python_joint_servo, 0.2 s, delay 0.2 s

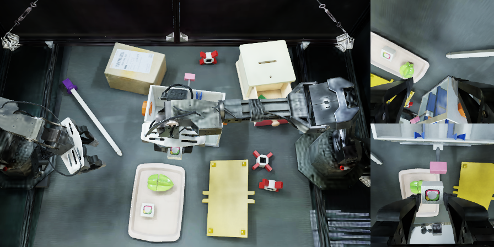R joints 2 22 -21 1 89 98, -28 0 189, 0 -1 -100, -9 -100 1, 37. L joints -11 -33 52 8 48 137, -27 205 145, 1 -40 -92, 90 41 -17, 61. Camera -308 -24 1066, 37 0 -93, 0 -100 0
right.servo_j([0.035, 0.379, -0.370, 0.012, 1.557, 1.710])
right.gripper.move(0.037)
left.servo_j([-0.200, -0.569, 0.904, 0.133, 0.834, 2.399])
left.gripper.move(0.061)

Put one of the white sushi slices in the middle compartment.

right.servo_j([-0.195, 0.316, -0.277, 0.014, 1.519, 1.509])
right.gripper.move(0.025)
left.servo_j([-0.312, -0.685, 1.048, 0.150, 0.798, 2.808])
left.gripper.move(0.063)
